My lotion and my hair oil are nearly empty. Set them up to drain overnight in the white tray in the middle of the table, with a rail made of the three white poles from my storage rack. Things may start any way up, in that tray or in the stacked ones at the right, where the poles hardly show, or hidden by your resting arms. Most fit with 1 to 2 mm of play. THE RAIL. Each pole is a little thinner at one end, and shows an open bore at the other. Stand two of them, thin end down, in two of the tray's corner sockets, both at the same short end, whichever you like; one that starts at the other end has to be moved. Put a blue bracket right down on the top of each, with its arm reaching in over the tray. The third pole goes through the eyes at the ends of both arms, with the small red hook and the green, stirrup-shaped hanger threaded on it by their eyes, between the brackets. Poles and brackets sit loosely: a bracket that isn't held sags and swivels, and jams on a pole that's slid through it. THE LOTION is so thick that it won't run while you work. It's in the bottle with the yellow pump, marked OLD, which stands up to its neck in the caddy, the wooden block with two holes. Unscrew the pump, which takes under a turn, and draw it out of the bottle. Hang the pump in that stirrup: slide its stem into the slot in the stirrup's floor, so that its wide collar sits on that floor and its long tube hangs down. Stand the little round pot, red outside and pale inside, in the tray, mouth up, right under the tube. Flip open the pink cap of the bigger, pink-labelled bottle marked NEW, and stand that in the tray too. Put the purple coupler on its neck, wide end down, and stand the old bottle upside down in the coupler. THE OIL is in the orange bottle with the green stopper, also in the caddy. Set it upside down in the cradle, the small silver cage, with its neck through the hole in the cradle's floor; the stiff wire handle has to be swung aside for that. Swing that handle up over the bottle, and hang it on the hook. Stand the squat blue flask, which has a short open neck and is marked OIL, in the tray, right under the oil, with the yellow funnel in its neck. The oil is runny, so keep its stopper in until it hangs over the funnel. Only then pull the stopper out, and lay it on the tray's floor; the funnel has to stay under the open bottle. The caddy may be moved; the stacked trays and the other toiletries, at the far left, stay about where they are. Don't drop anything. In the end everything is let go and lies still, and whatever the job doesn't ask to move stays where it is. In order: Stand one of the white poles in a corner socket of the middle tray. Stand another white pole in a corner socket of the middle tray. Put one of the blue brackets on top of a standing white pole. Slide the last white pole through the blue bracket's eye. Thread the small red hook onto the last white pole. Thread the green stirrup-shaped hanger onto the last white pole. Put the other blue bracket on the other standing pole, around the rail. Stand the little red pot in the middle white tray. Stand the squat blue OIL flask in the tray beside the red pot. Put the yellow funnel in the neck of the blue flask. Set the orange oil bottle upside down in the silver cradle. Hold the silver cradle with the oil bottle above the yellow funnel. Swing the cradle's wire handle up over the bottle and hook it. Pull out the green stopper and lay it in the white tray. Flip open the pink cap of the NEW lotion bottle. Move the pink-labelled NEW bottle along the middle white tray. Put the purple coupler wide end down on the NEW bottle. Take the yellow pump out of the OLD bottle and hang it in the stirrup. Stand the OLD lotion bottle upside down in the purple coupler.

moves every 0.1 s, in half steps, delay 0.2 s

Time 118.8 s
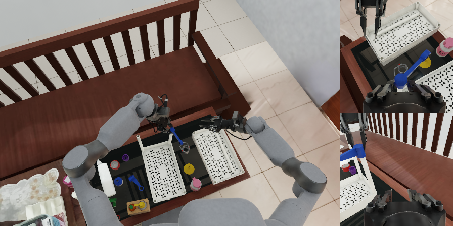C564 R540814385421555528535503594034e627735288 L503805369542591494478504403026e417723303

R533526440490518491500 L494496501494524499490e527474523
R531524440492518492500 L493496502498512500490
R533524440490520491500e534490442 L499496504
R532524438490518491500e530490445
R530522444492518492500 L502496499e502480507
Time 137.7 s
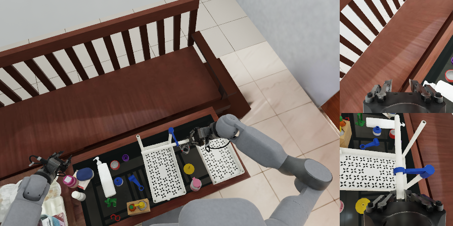C564 R517802355449585509473474593016e626729292 L375791337498575567582539458038e381697203

L507542436501476494500
L513546431500476492500
L510530457499486494500
L508530457501486494500
L504534448503480495500
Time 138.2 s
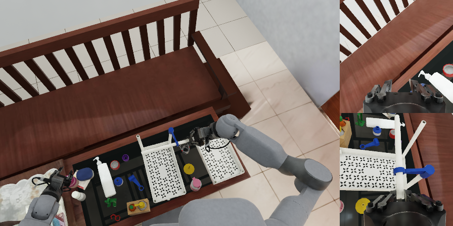C564 R517802355449585509473474593016e626729292 L375801321488574566591535478038e385695193

L507548430499476494500
L508528459499486496500e503488495
L512528460501486494500e502488499
L508534449503480495500
L515548430500476492500
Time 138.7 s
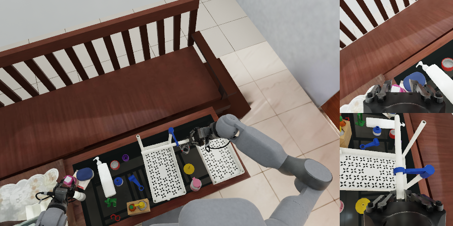C564 R517802355449585509473474593016e626729292 L375808311480572566594533493038e387693190

L520548435500476492500
L528546443500476490500
L531542450498478489500
L541542457498480491500
L549542460500480492500e482512533
